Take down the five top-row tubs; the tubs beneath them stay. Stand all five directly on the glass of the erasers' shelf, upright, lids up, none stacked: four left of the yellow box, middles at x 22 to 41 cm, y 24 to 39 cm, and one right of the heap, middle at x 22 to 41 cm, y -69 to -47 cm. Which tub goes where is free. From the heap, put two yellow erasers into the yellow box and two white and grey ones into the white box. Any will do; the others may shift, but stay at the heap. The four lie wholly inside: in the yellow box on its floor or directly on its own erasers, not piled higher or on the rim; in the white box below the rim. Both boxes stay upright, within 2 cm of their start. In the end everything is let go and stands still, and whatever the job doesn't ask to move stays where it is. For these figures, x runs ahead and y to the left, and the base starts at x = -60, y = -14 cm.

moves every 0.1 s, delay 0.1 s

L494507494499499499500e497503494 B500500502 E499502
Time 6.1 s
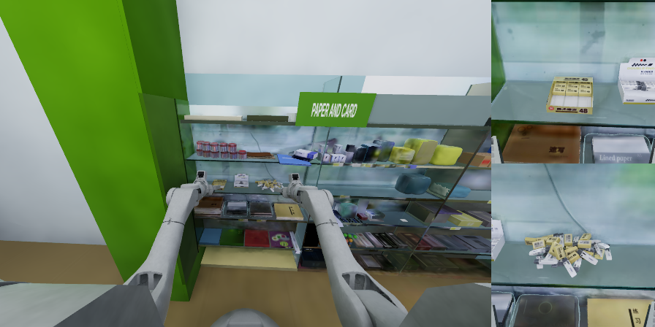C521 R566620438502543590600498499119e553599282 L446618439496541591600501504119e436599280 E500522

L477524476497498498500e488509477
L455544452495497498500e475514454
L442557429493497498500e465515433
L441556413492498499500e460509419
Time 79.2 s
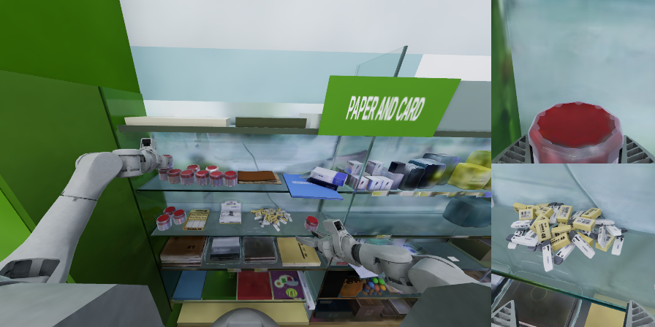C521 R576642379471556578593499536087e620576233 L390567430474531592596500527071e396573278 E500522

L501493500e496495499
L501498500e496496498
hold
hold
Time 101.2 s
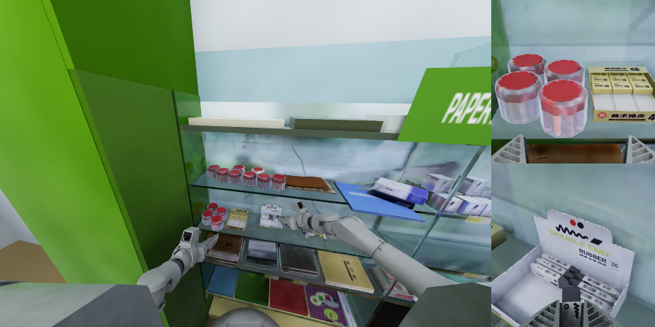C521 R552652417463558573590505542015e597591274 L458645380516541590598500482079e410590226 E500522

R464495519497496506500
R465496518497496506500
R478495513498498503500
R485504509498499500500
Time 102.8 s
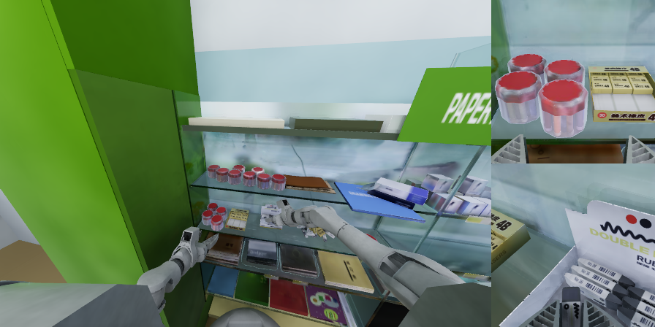C521 R537662424457564564588514545015e584590289 L458645380516541590598500482079e410590226 E500522

R498501502500500499514
R498499502500500499512
R498498502500499499508
R498497502
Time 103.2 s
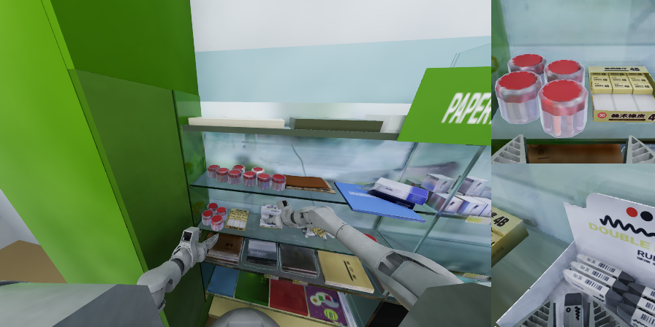C521 R537663425458565563588514545025e584590290 L458645380516541590598500482079e410590226 E500522

R498499501
hold
hold
hold
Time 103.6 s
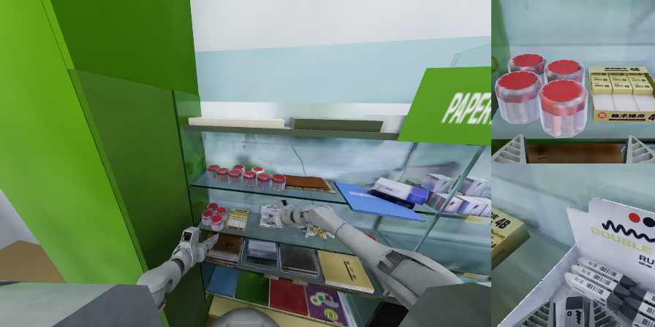C521 R537663425457565563588514545025e585590289 L458645380516541590598500482079e410590226 E500522

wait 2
R502489497501500501500
R503479494502500502500
R512472487505502504540
R518472479508503505540
R526486474506506502531
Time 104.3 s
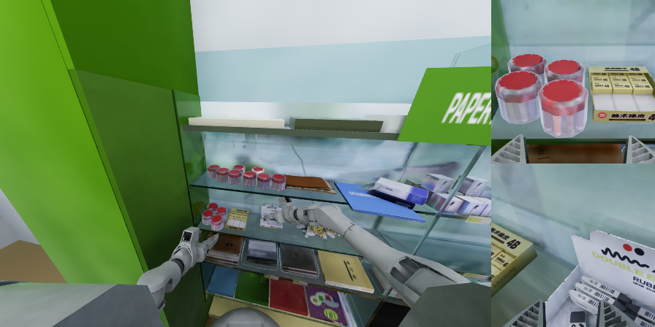C521 R539652423456559567588514545052e588591284 L458645380516541590598500482079e410590226 E500522

R530501473502510499512
R531506475500512497506
R531507475499512497500
R531506475499511497500
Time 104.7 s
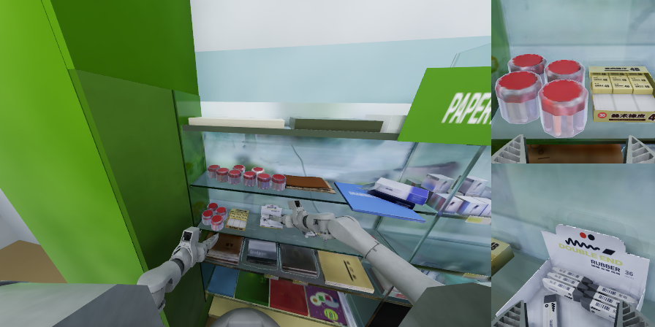C521 R551649415467556576594510533072e594594270 L458645380516541590598500482079e410590226 E500522

R531507475499511497500
R531507475499512498500
R530506476498512498500
R529506476498512498500
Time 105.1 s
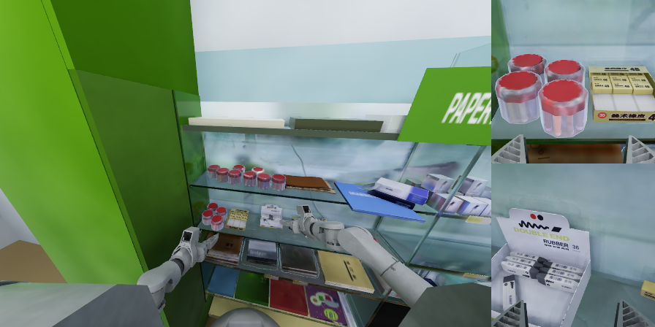C521 R565650408483557580598505517072e595596259 L458645380516541590598500482079e410590226 E500522

R530505477499512498500
R529505476499512498500
R530504476498512498500
R527504478498511498500
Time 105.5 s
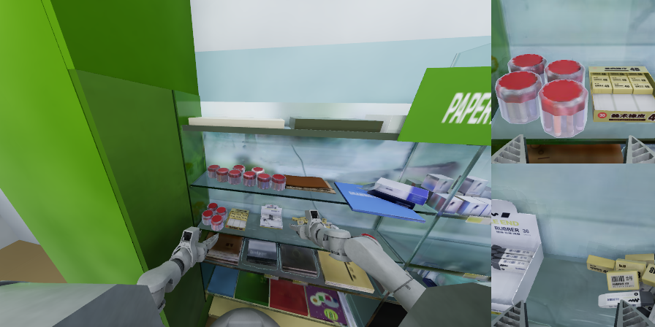C521 R578650400499558581600501500072e593598250 L458645380516541590598500482079e410590226 E500522

R523504482498509499500
R518504485499507499500
R511503490499504500500e492503492
R510501492499504500500e492503494
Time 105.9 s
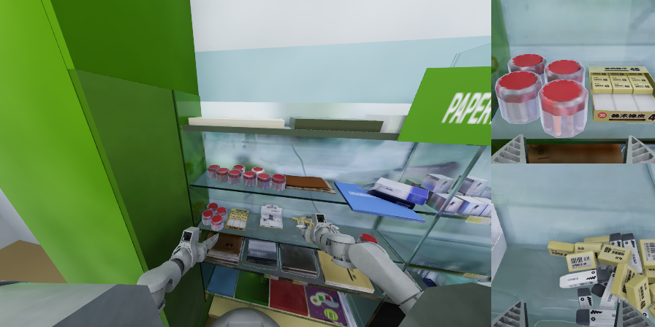C521 R587651394510560580599498489072e591599246 L458645380516541590598500482079e410590226 E500522

R511501492499504499500
R511501492500504499500
R510501493500504499500
R510500494500504499500
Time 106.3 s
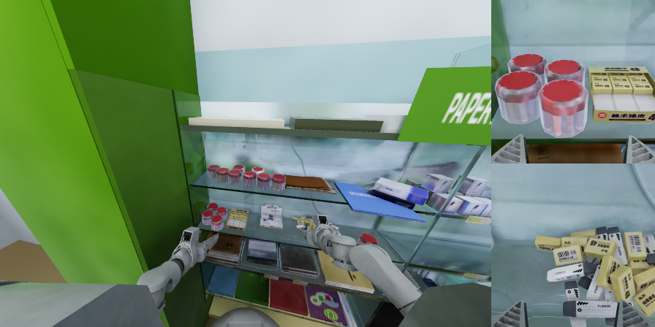C521 R589652392514560579599497485072e589600244 L458645380516541590598500482079e410590226 E500522

R510499495
R510499495500503500500
R509500495
R507500495499502500500
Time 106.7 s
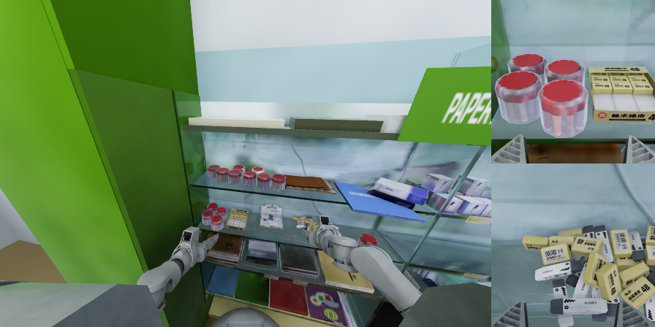C521 R592652390517560578598497481072e588600243 L458645380516541590598500482079e410590226 E500522

R505500497
R502500498
hold
hold
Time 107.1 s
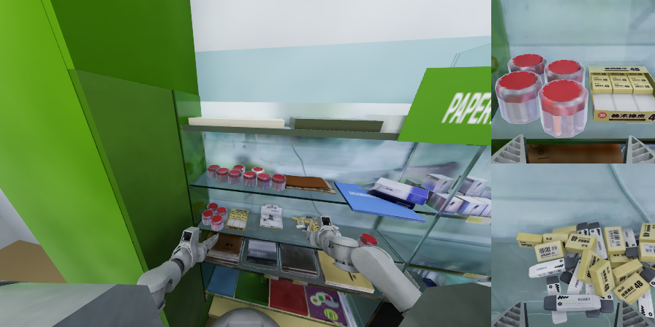C521 R593652390518561578598496481072e588600244 L458645380516541590598500482079e410590226 E500522

R502505504
R503511510
R503516516
R505517520499501500500
R505515518
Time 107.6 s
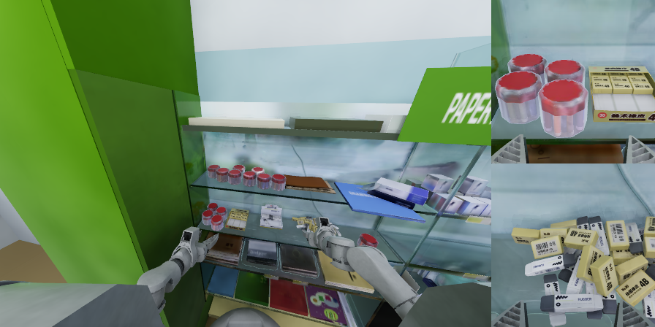C521 R594658393518562577598496480072e587600246 L458645380516541590598500482079e410590226 E500522

R503511516
R502510512
R502509510
R502505507
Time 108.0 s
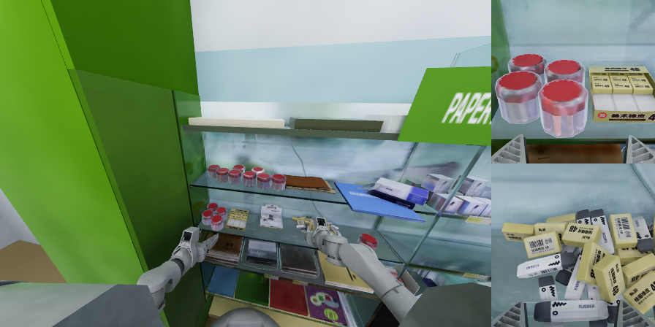C521 R595663398518562576598496480072e586601252 L458645380516541590598500482079e410590226 E500522

R501502505
R500500503501499500495
R500499501501499500495
R501499500500500499492
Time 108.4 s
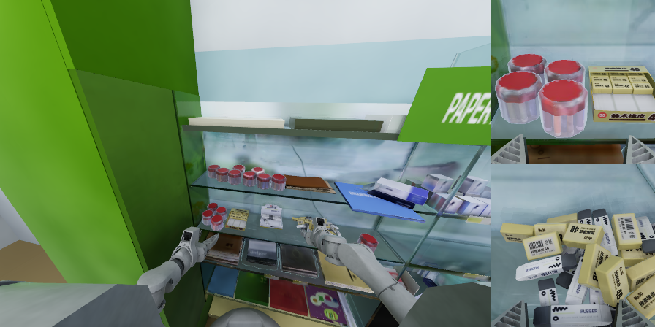C521 R595664400518562577598497480069e586601253 L458645380516541590598500482079e410590226 E500522

R501501499500500499492
R500501499500500500492
R500500500500500500492
R500500499500500500495
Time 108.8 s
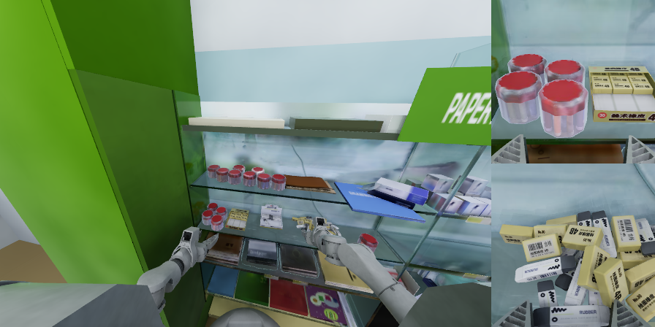C521 R596664400518562577598496480063e586601253 L458645380516541590598500482079e410590226 E500522

R500500499500500500495
R500491496500500500506
R499482493
R499472490501500500500
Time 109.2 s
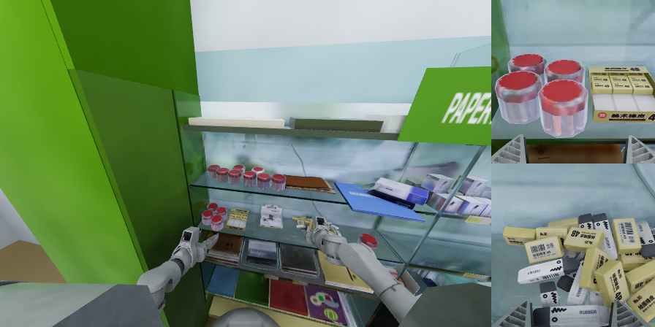C521 R595661400518561577598496480063e586601252 L458645380516541590598500482079e410590226 E500522

R497468488
R499480491
R499494495
R501501498
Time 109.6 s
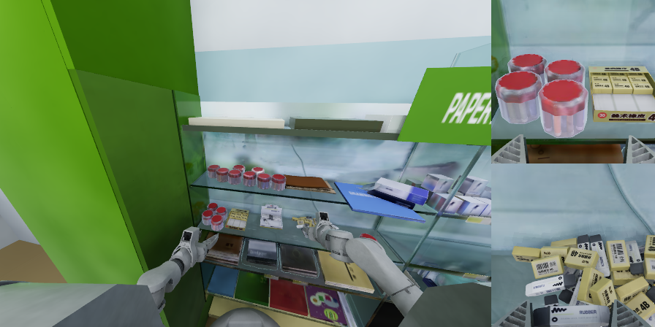C521 R595652397518560578598496480063e588600250 L458645380516541590598500482079e410590226 E500522

hold
hold
R493500504501501501500
R485500510
R474498517501501502500
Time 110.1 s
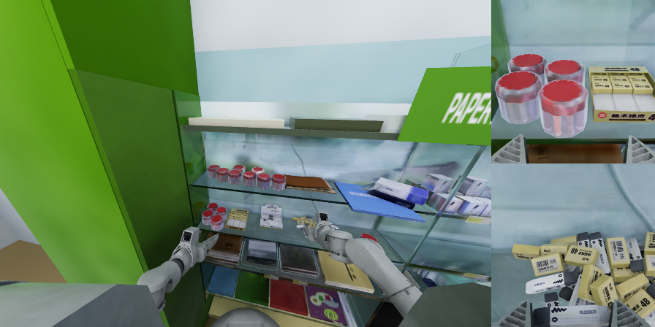C521 R593653397518561577598497480063e586601250 L458645380516541590598500482079e410590226 E500522

R472495521502502502500
R470495522502501502500
R470495523503501502500
R471494523503502502500
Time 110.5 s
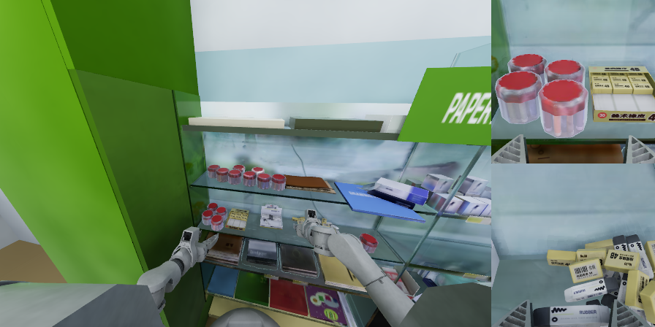C521 R581653404517560578598500478063e578602257 L458645380516541590598500482079e410590226 E500522

R469494522502502503500
R469494523502501503500
R470494523502501502500
R470494523502501502500
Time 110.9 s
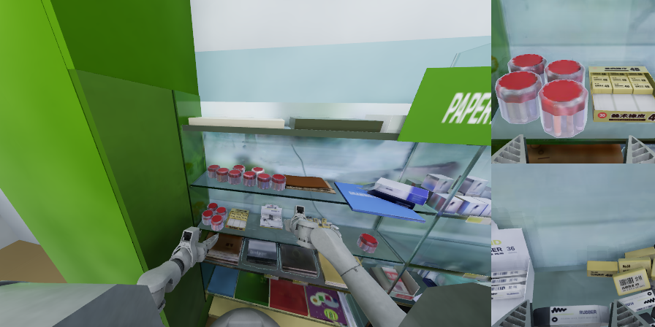C521 R570653410517560578597504477063e571603263 L458645380516541590598500482079e410590226 E500522

R469493523503501502500
R469493523503502502500e470496517
R469494522502502502500e469495518
R465495522502501504500
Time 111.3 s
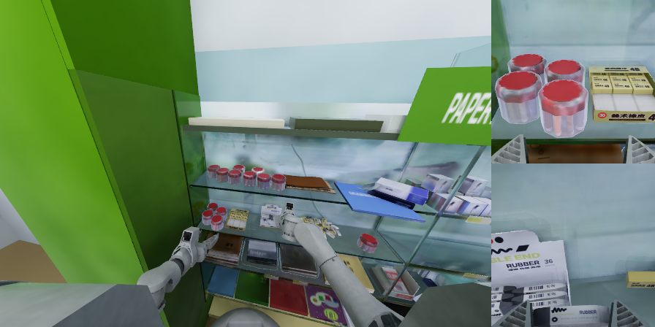C521 R558653418517559579596507474063e561602270 L458645380516541590598500482079e410590226 E500522

R468494522502500503500
R480494515
R486502511499500501500
R489509510497501501500
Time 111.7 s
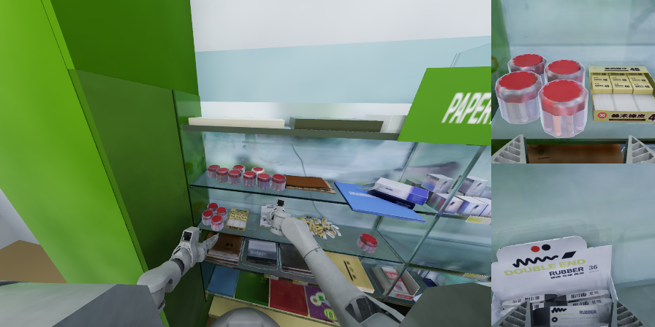C521 R549654423515559579596510474063e555600275 L458645380516541590598500482079e410590226 E500522

R490507509e485493512
R493505506499500501500e489495507
R497507503498500501500
R499507503
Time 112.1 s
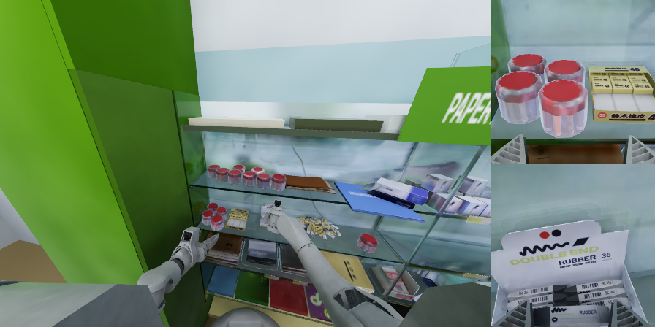C521 R547658425515562577596510473063e551598278 L458645380516541590598500482079e410590226 E500522

R500505504499500500500
R500503504499500500500
R500499504
R500500503
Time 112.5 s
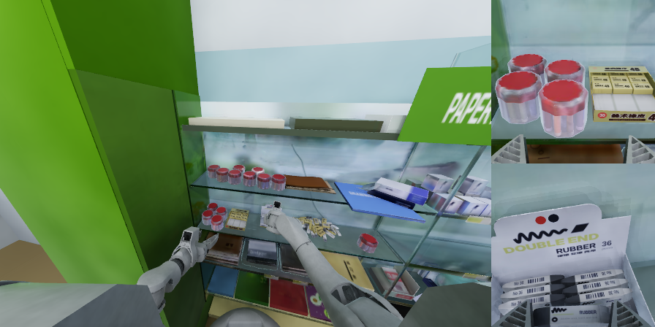C521 R547661425515564575596510473063e550597280 L458645380516541590598500482079e410590226 E500522

R500502503
R500503503
R500500504
R499498503500500500514
